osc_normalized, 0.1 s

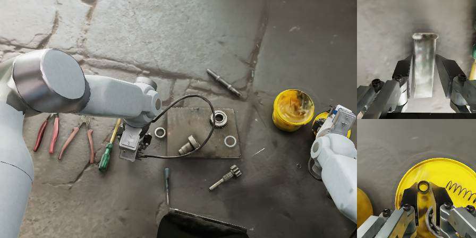R 664 -331 17, 62 -13 -77, -21 -98 -1, 15. L 438 215 17, -9 12 -99, 0 99 12, 28. Camera 109 -4 1187, 36 9 -93, 24 -97 0

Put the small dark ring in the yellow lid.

[0.000, 0.000, 0.000, 0.000, 0.000, 0.000, 1.00, -0.001, 0.006, 0.002, 0.000, 0.000, 0.000, 1.00]
